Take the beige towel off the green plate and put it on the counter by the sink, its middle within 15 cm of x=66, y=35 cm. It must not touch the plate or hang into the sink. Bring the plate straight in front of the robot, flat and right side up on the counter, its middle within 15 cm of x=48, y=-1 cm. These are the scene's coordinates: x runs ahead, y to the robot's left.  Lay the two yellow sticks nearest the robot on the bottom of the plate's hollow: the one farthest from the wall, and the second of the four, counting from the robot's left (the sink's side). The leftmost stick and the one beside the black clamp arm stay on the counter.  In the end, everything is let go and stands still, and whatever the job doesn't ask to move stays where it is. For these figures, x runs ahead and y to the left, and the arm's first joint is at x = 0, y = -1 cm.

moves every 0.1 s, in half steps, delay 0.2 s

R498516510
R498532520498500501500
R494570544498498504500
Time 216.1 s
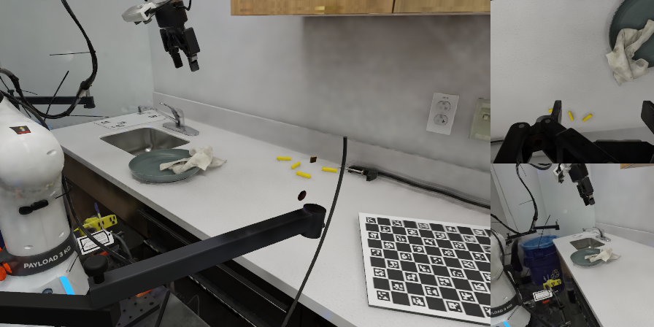C522 R462532483520597514440501580088e379472376

R492604563497498505500
R489636584496500508500
R488654595495500509500
R489662603493500511500
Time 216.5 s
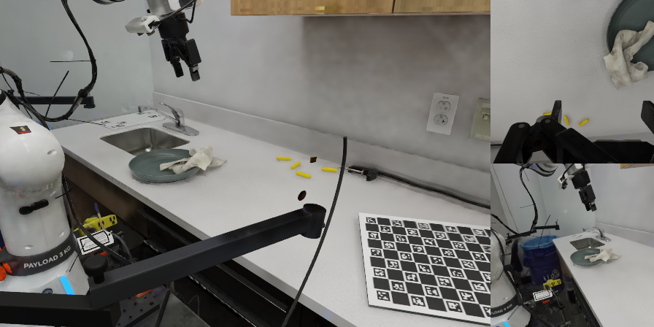C522 R461542488519597513439501579088e382471380

R490664604493498511500
R494664606493498511500
R497660606492498509500
R499644602494500508500
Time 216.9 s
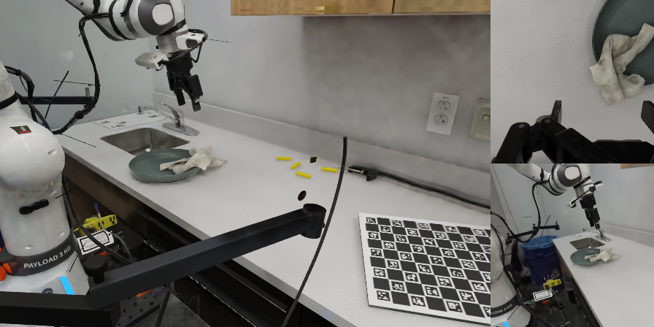C522 R458566501514598510438500579088e393469394

R502628600495500507500
R503598583497500505500
R505570566
R507536546
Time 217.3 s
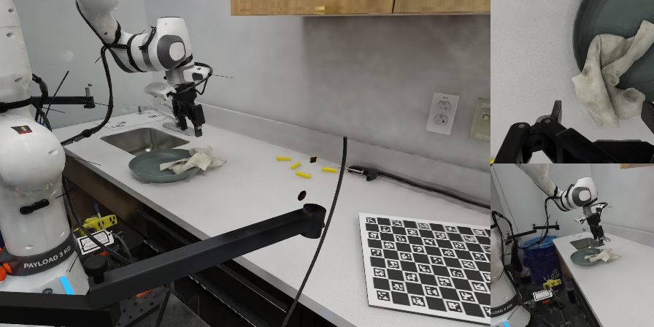C522 R457588513509599507437500578088e407471410

R507512531
R507496518
R506492513
R505492509
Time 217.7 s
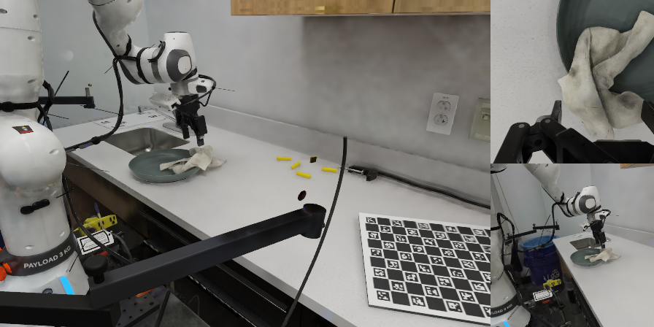C522 R457596519507600507437499577088e414475417

R502494506
hold
hold
hold
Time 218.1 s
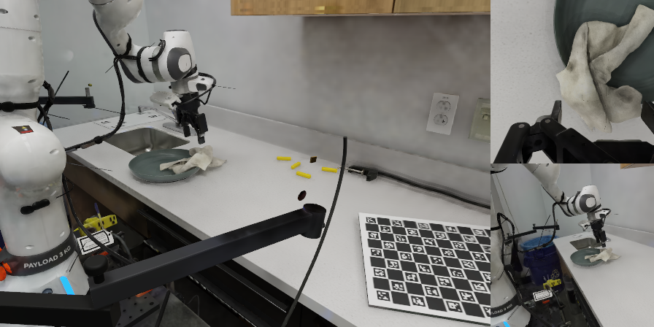C522 R457595521509599507437500578088e414475417

hold
hold
hold
hold
hold
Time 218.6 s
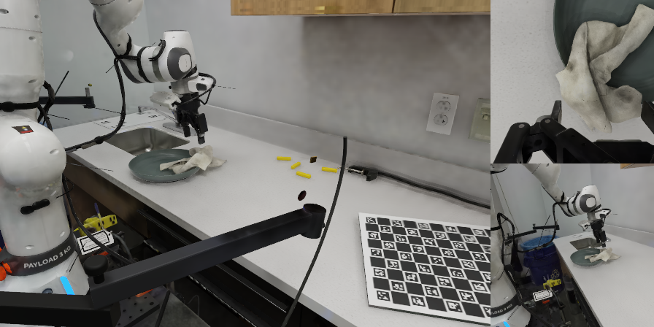C522 R457595521509599507437500578088e414475418

hold
R499514498
R499528498
R496554498
R494576499
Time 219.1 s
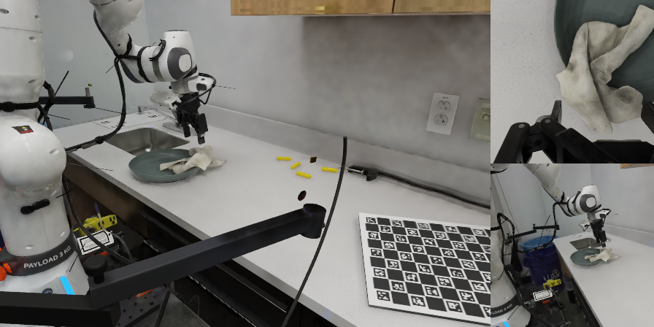C522 R457595520509599506437500578088e414475418

R496582501
R496582501
R499564498
R502548499
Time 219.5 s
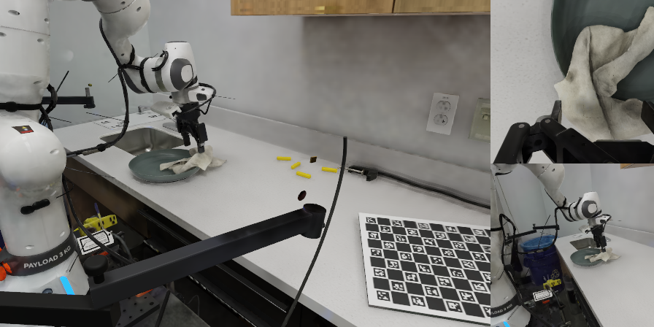C522 R457606520508600505437501578088e418478422

R502526499
R502512499
R500504497
hold
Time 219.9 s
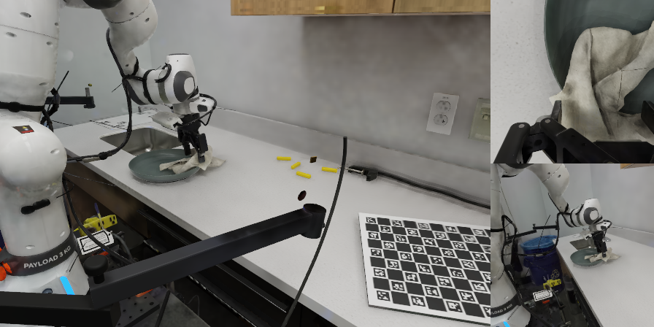C522 R457612520507600504437501578088e420480425

R501502494
R499500493
R499498493
R499496493
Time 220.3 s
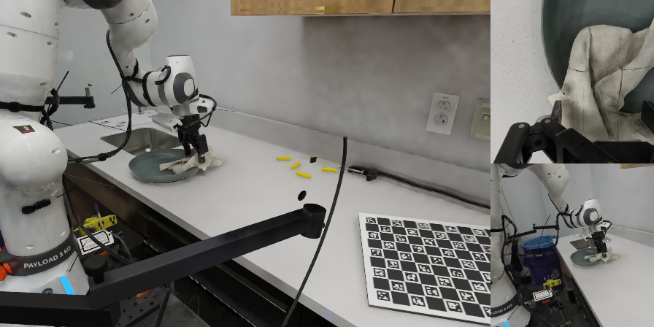C522 R457612521508599506437500578088e420480425

R499496493
R499496493
R501498494
hold
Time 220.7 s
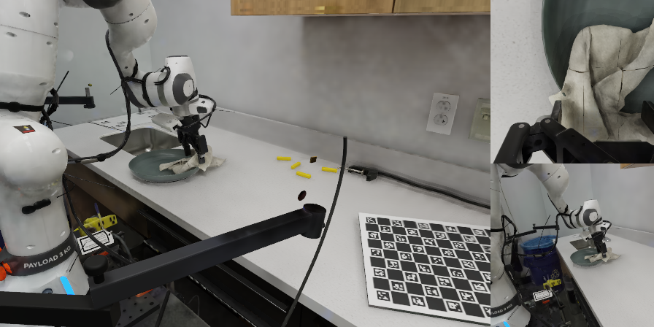C522 R457612520508599507437500578088e420480425

hold
hold
hold
hold
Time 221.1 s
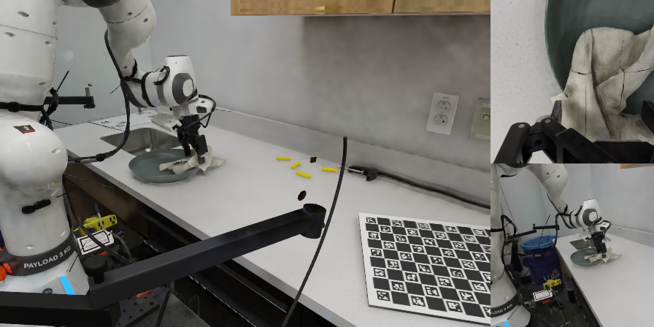C522 R457612520509599507437500578088e420479425

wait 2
R500500503498500501460
R500500503498500501460
R500500503498500501460
R500504500498500501460
R497512497497500503460
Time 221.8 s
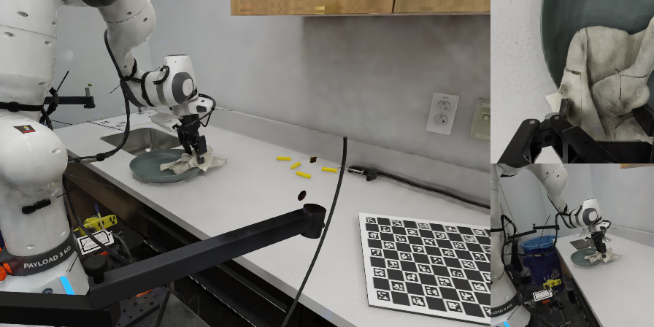C522 R457611521509599508437500578066e419479424

R495520497495500504460
R493524495495500504460
R492528494494500505465
R494528492494500505468
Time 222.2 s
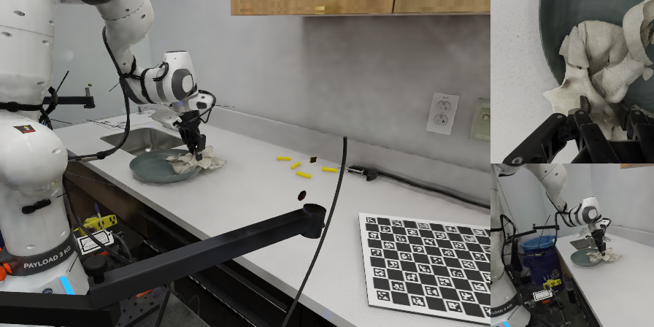C522 R458609521510599508437500578034e419478423

R492528494494500505468
R492516494495500504468
R492502494495500504490
R492470494495500504490
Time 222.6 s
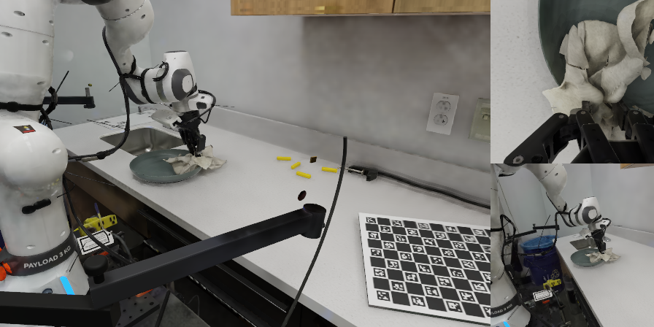C522 R458609521510599508437500578032e419478423

R492440494495500504490
R493392498497498505490
R495350507498496504490
R501342551501490504490
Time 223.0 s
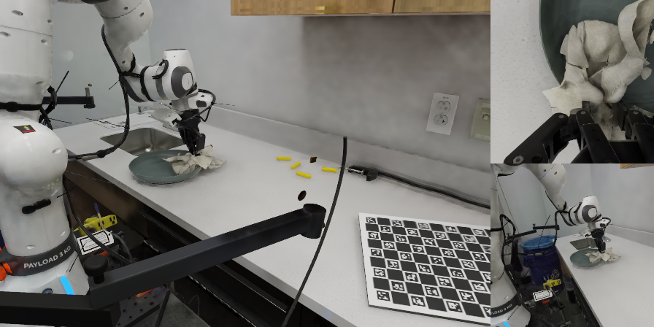C522 R457605520510599506438502578032e417477422

R507352593503486503490
R512404640503484503490
R517454675502482506490
R524496698501482507490
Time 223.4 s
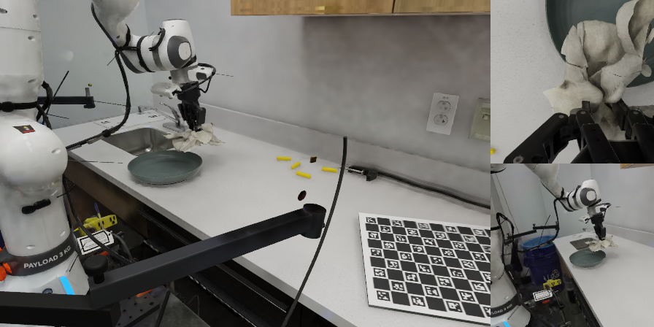C522 R458585525511599506436503577032e414476419

R531520713498480507490
R535548709498482507490
R536564701499484506490
R528592650499486506490
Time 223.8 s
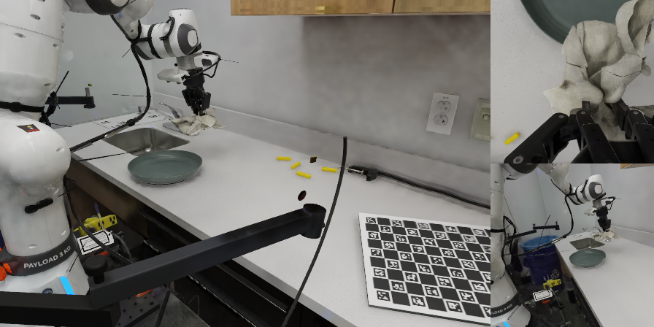C522 R460581548510599507430502572032e420484432

R521612604501488504490
R514610561500492503490
R509596536501494502490
R507566528504494502490
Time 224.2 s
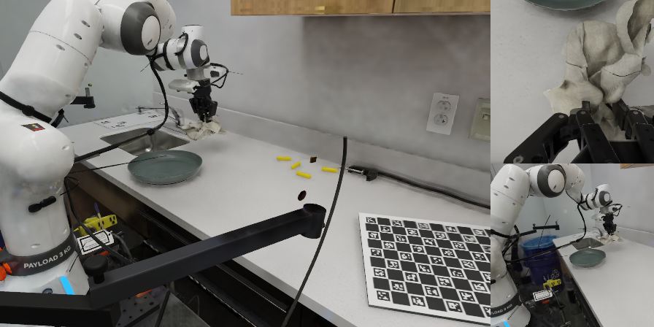C522 R462595566508600506427502568032e427501449

R506544523506496501490
R508520522504496499490
R507506521506496498490
R507498521506496498490
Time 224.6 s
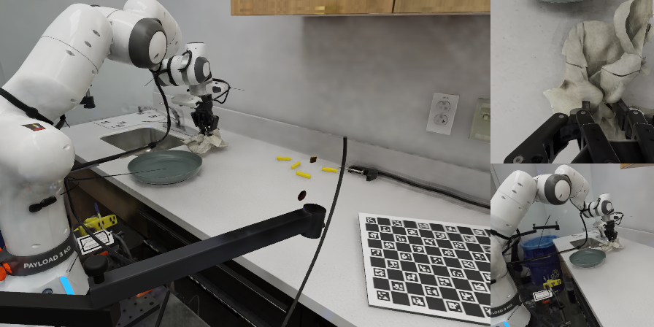C522 R462607568506600505426501567032e429507452

R505496519504496499490
R507498518
R506498516
R506500516
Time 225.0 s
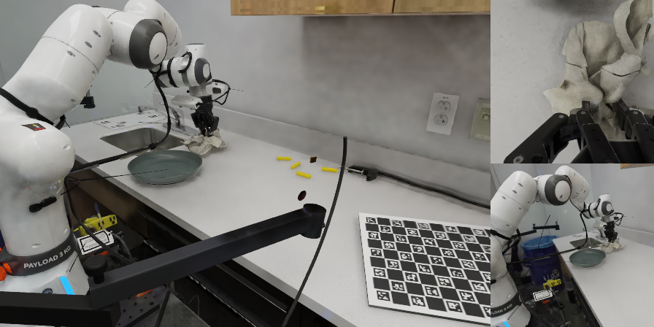C522 R462607568507600505426501567032e429508453

R503502513
R502502509
R501502504
R500502503
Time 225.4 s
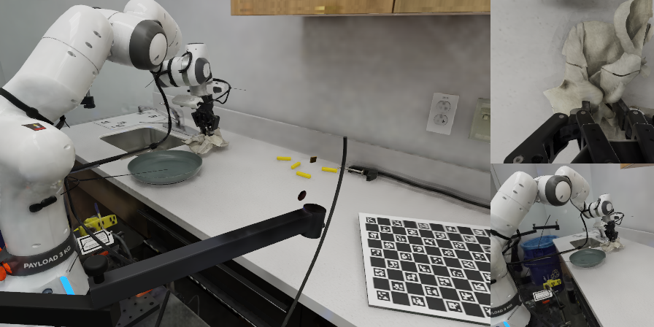C522 R463607570507600507425501566032e429509453

hold
hold
hold
hold
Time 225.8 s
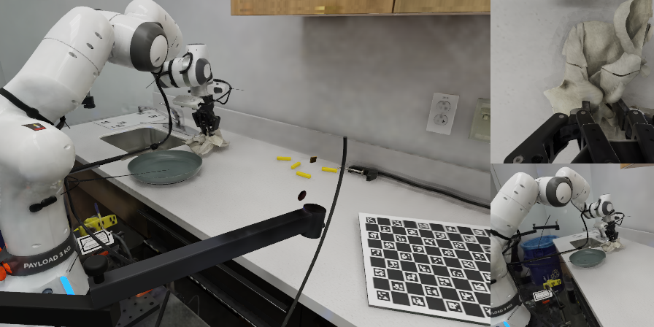C522 R463607570507599507425501566032e429509454

hold
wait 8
R500498497500500500540
R500496497500500500540
R500496497500500500540
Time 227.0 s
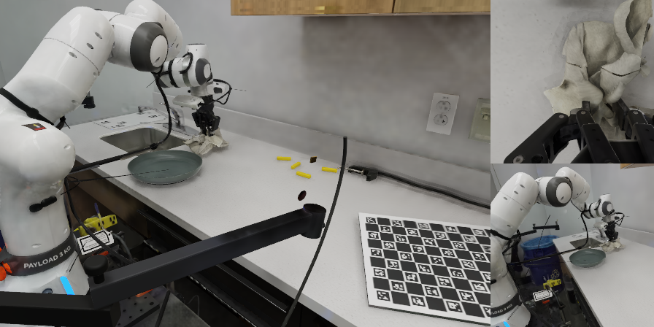C522 R463607571507600507425501566032e429509454

R500494497500500500540
R500482497500500500538
R500470497500500500528
R499444496500500500519
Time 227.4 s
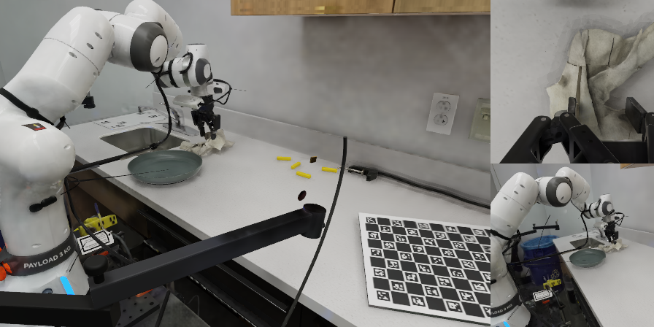C522 R463607571507600507425500566064e429509454

R496420493500500500510
R467402475496500498500
R437394461493500498500
R391422440485502494500
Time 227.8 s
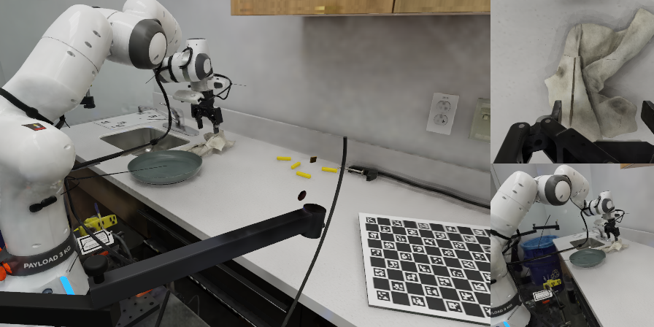C522 R463601572507599509425499566088e428507453

R357456418477504491500
R339490402469506484500
R338510395467508478500
R350520390466508474500
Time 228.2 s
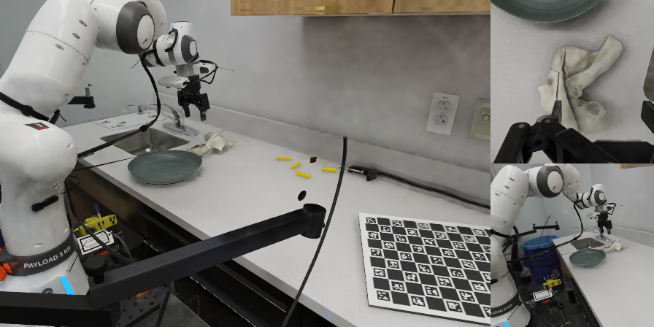C522 R448590568508600503424504565088e422500450

R360522390466510471500
R385536392470510473500
R408548397475508476500
R445558408485506481500
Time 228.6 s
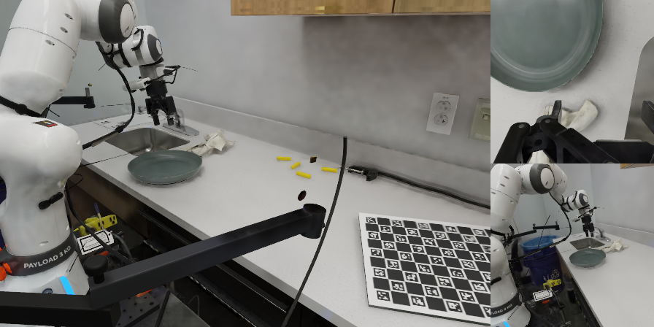C522 R421593555516598486427521565088e411495449

R474564418490504485500
R498550434495504488500
R506538451501502489500
R510518468502502490500
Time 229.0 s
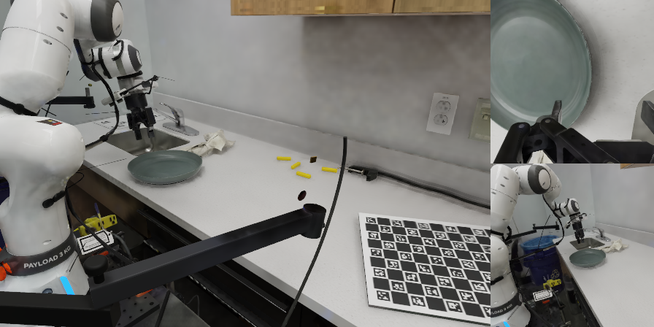C522 R409603544520595476429531563088e406494449

R508512472505500491500
R504512476504500492500
R502514477504500492500
R502514477504500492500
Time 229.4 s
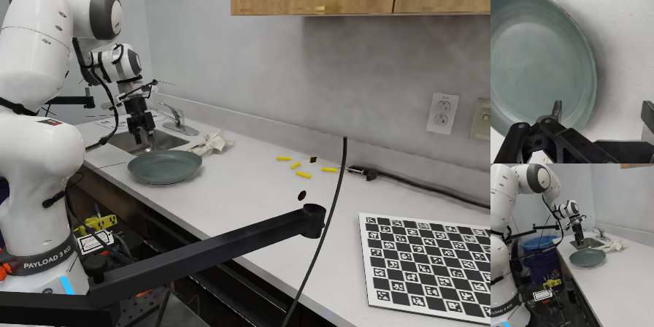C522 R409605542521595475430532564088e406493448

R502514480504500492500
R502516477501498492500
R500500500500500500500
R500500500
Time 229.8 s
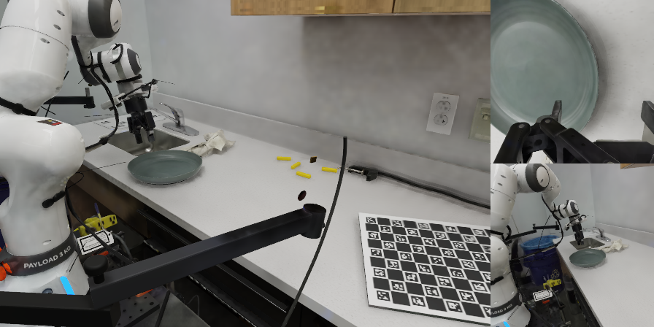C522 R410604542522595477431531565088e406492447

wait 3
R507500502500506500500
R511500504499512498500
R522502511499526498500
R531504516497538500500
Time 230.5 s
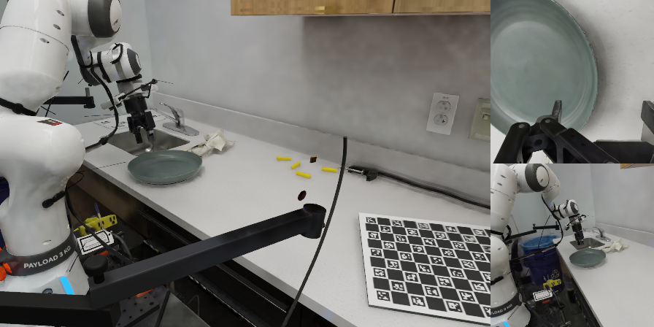C522 R410604542522595478432531566088e406492447

R540508524496550501500
R544510531494560502500
R541512534494560502500
R535512533494556502500
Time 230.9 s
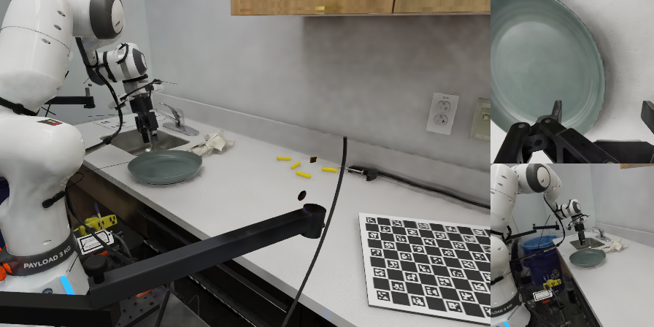C522 R416605543519595474448532579088e407495449

R524510529494544505500
R515508524494534505500
R504504517494522505500
R497502513494514505500
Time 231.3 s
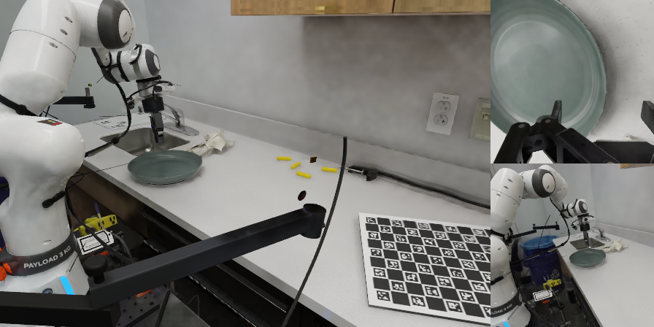C522 R422606546514594470468533589088e409500453

R494502508495510507500
R492500506495506507500
R494500505495506507500
R493500504495506507500
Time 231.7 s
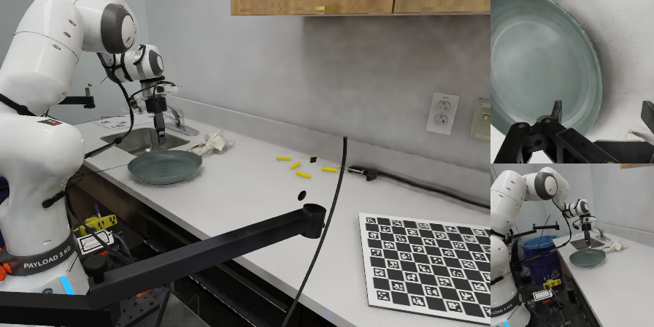C522 R423607547513594470472533590088e410502455

R495500507497504505500
R498500507
R499500506
hold
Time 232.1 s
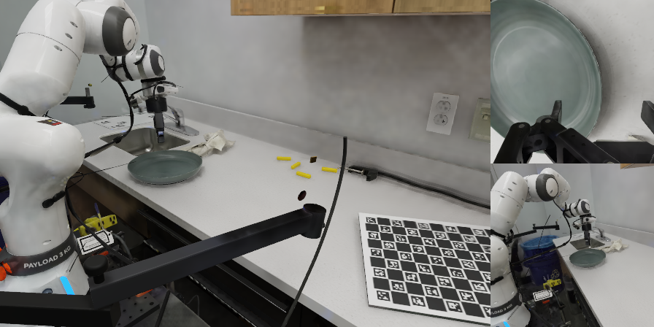C522 R422607548510594467473534590088e410503456

hold
hold
hold
hold
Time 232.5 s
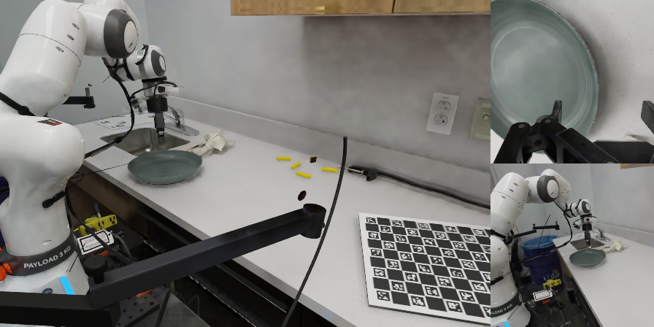C522 R422607548509594467473534590088e410504457

hold
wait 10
R502514493500500500460
R504528486502500499460
R504542483502500499460
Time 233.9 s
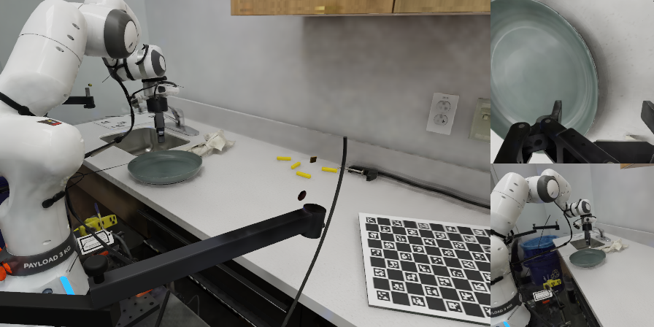C522 R422607548509594467473534590087e410504457

R507548484502500499460
R507540489503500497460
R506532495503500497460
R506520501505500496460
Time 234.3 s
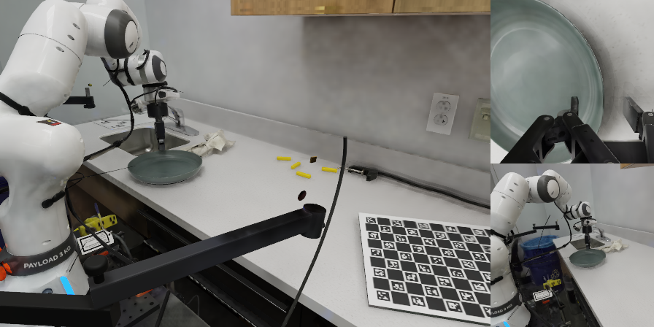C522 R422612545509594466472535589050e411504457

R507512505505500496465
R506506508505500496476
R508504506505500496485
R508490506505500496495
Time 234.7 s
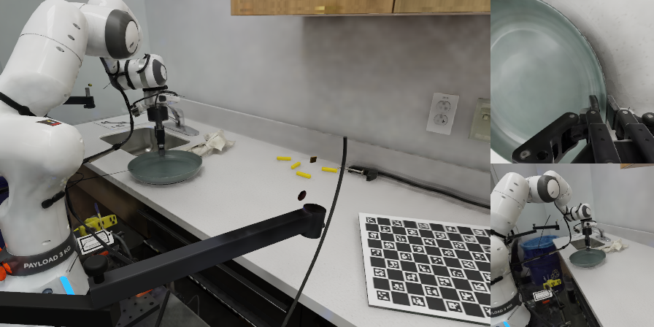C522 R422614544508594466472535589005e411504456

R508476504
R532462482
R553452461
R592458426
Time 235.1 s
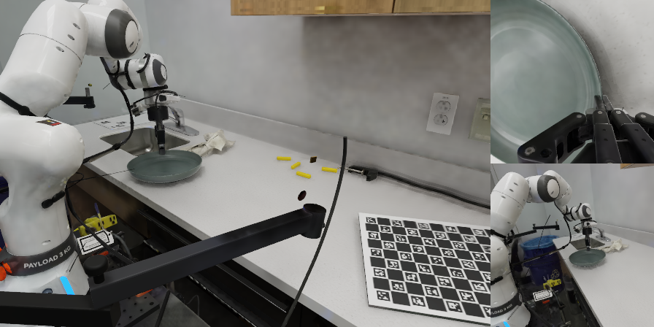C522 R422613545508594467472534590003e412503456

R620470401
R641482381
R646490369
R644490366
